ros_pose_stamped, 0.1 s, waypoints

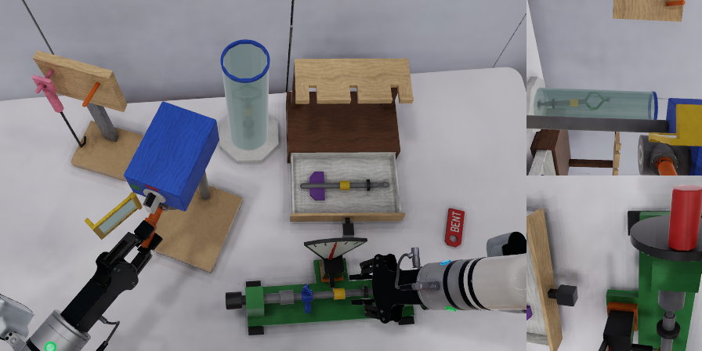R 290 -122 104, 20 49 -85, -98 3 -21, 27. L 362 164 203, 74 -67 3, 4 9 99, 32. Camera 133 33 914, 39 -4 -92, -9 -100 0
right_pose: {position: {x: 0.2899, y: -0.1220, z: 0.1041}, orientation: {x: -0.689, y: 0.671, z: 0.103, w: 0.253}}
right_gripper: {position: 0.0273}
left_pose: {position: {x: 0.3621, y: 0.1645, z: 0.2030}, orientation: {x: 0.623, y: 0.313, z: 0.258, w: 0.669}}
left_gripper: {position: 0.0319}

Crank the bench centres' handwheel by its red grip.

right_pose: {position: {x: 0.2858, y: -0.1821, z: 0.1218}, orientation: {x: -0.693, y: 0.670, z: 0.097, w: 0.248}}
right_gripper: {position: 0.0290}
left_pose: {position: {x: 0.3619, y: 0.1642, z: 0.2030}, orientation: {x: 0.627, y: 0.311, z: 0.262, w: 0.664}}
left_gripper: {position: 0.0213}
